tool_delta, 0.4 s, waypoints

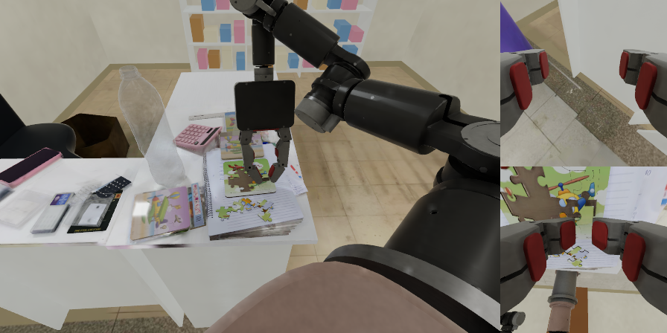R 44 496 450, 4 92 -38, 99 0 12, 20. L -715 757 87, -50 68 54, 74 2 67, 105. Base. Head -44 45. Camera 532, 0 70 71, 100 0 0

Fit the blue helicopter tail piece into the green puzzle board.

R503503502500500501499 L500500500500500500501 B500500500
